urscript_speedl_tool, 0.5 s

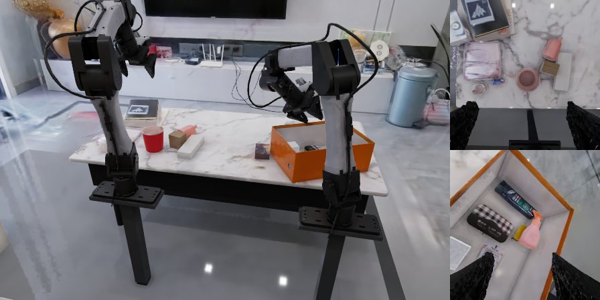R 291 427 980, 68 73 8, 59 -48 -65, 61. L -291 297 1063, 8 90 43, 98 1 -20, 94. Camera 602, 0 49 87, 100 0 0

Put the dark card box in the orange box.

speedl(in_tool([0.003, -0.051, -0.043, 0.20, 0.01, -0.66]), a=5) # right
rq_move(1) # right
speedl(in_tool([0.000, 0.000, 0.000, 0.00, 0.00, 0.00]), a=5) # left
rq_move(0) # left
